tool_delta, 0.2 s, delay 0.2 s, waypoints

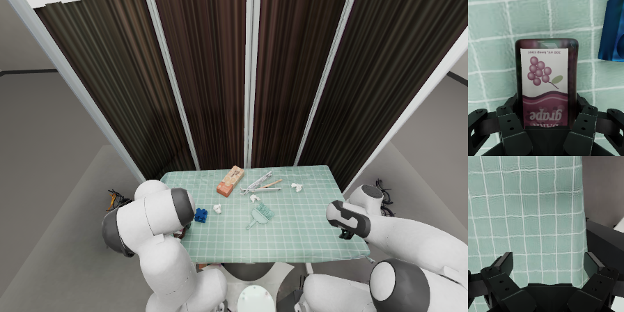R 489 933 368, 0 100 -1, -5 -1 -100, 85. L -339 1064 433, 0 100 -1, 99 0 -13, 59. Camera 1086, -2 73 68, 100 3 0

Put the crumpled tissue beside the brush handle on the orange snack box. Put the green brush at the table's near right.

R500500500499499500500 L502499499500501500526
